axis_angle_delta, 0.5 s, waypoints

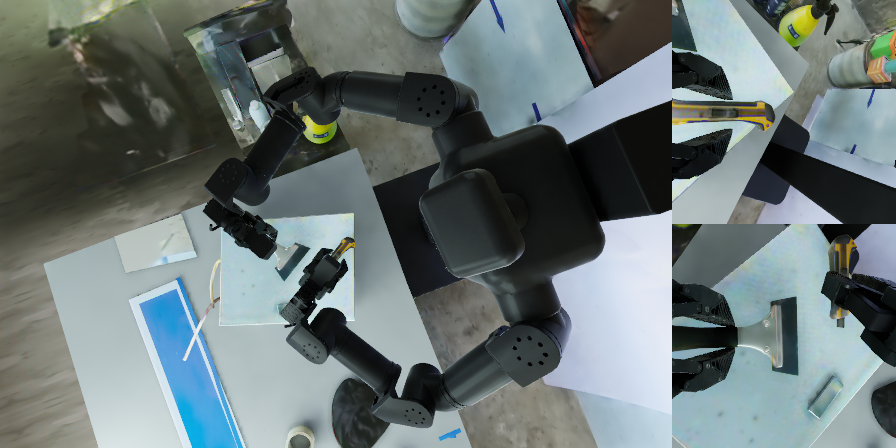R 467 -137 260, -17 30 -94, 86 51 0, 28. L 295 -29 249, -53 -31 -79, -51 86 0, 38. Camera 298 -33 1345, -3 -8 -100, -94 35 0

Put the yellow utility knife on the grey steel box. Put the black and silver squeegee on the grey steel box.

right position: 2.4 1.6 -0.3; rotation: 0.06 -0.20 0.98 0.7; gripper: 0.0
left position: 1.4 0.3 -0.3; rotation: 0.00 0.04 -1.00 4.3; gripper: 0.0
